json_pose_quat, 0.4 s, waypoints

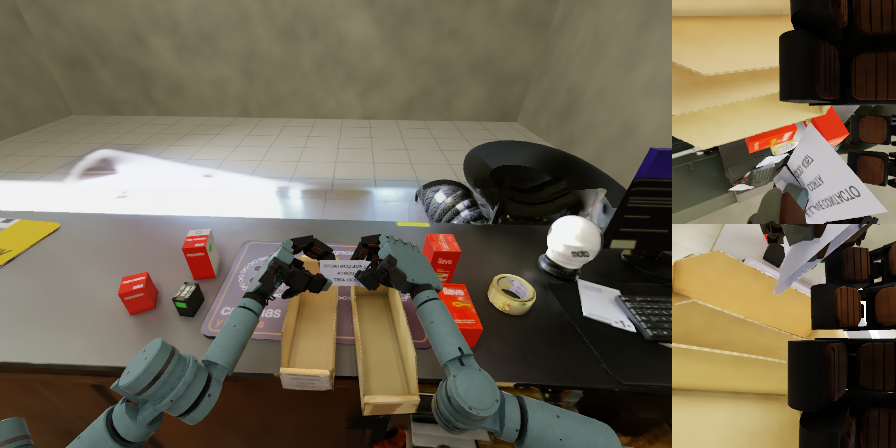R 475 -43 218, 3 68 -73, -99 13 8, 1, tips -71 -84 97, -68 -97 102, -41 -91 85, -14 -82 62, 5 -92 53. L 459 16 227, -11 -86 -50, 99 -3 -17, 48, tips -74 75 107, -79 132 114, -57 146 113, -12 83 62, 8 92 53. Base. Camera 53 -1 646, 81 0 -59, 0 -100 0
{"right": {"position": [0.475, -0.043, 0.218], "rotation": [0.249, -0.602, 0.710, 0.266], "gripper": 0.001, "thumb": [-0.071, -0.084, 0.097], "index": [-0.068, -0.097, 0.102], "middle": [-0.041, -0.091, 0.085], "ring": [-0.014, -0.082, 0.062], "little": [0.005, -0.092, 0.053]}, "left": {"position": [0.459, 0.016, 0.227], "rotation": [0.291, 0.592, 0.632, -0.407], "gripper": 0.048, "thumb": [-0.074, 0.075, 0.107], "index": [-0.079, 0.132, 0.114], "middle": [-0.057, 0.146, 0.113], "ring": [-0.012, 0.083, 0.062], "little": [0.008, 0.092, 0.053]}, "base": [0.000, 0.000, 0.000]}

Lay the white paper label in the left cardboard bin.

{"right": {"position": [0.475, -0.042, 0.218], "rotation": [0.248, -0.601, 0.711, 0.266], "gripper": 0.000, "thumb": [-0.071, -0.083, 0.097], "ring": [-0.014, -0.081, 0.062]}, "left": {"position": [0.464, 0.001, 0.220], "rotation": [0.289, 0.595, 0.629, -0.408], "gripper": 0.017, "thumb": [-0.072, 0.084, 0.099], "index": [-0.068, 0.106, 0.103], "middle": [-0.047, 0.118, 0.104], "ring": [-0.012, 0.082, 0.061], "little": [0.008, 0.092, 0.054]}, "base": [0.000, 0.000, -0.001]}
